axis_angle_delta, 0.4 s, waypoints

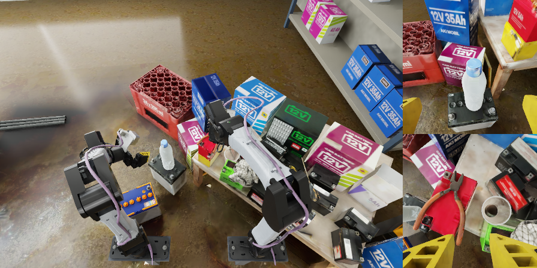R 368 -84 262, 50 -9 -86, -19 -98 -1, 32. L 368 248 176, 60 -66 -45, -73 -68 1, 94. Camera -123 14 989, 57 -2 -82, 0 -100 2

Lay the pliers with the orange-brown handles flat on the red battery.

right position: -1.4 -0.4 1.4; rotation: -0.07 1.00 -0.06 1.1; gripper: 3.2
left position: 0.0 0.0 0.0; gripper: 9.4
